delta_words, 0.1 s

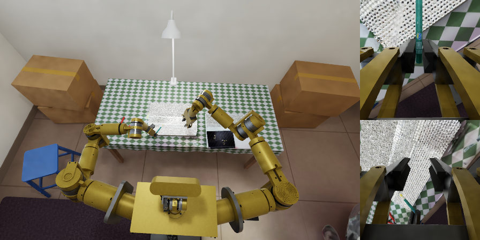R 48 1165 652, -14 96 26, 38 29 -88, 31. L -174 1256 603, 14 96 24, 81 3 -58, 9. Camera 1330, 1 86 50, 100 -1 0

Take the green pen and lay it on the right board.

R open 1 L right 85 up 25 away 16 tipaway 7 cw 17 tipleft 2 close 9
